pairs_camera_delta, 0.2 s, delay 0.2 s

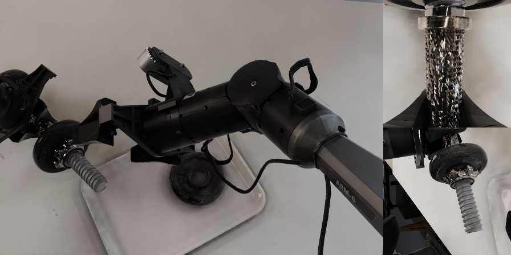R -107 22 551, -83 25 51, 56 26 79, 100. L -247 -6 680, 28 26 93, 63 -78 3, 23. Camera 647, 0 -48 -88

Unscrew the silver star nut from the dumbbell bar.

L: position x=+5 y=+2 z=-7 rotation rx=-8.5 ry=+8.0 rz=-6.2 grip=-23
